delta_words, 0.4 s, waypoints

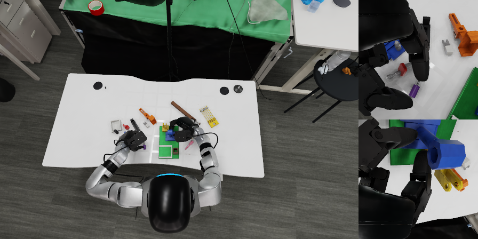R -37 1041 321, -56 78 -28, -62 -17 77, 17, tips 5 74 132, 3 99 127, -42 45 65. L -200 1007 247, 51 84 -20, 9 -29 -95, 27, tips 14 -67 126, 12 -102 132, -36 -43 60. Camera 1091, 0 93 36, 100 0 0

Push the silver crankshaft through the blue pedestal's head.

R right 0 open 7t500500500i500500500 L left 30 down 16 near 8 tipaway 12 ccw 23 tipleft 14 close 5
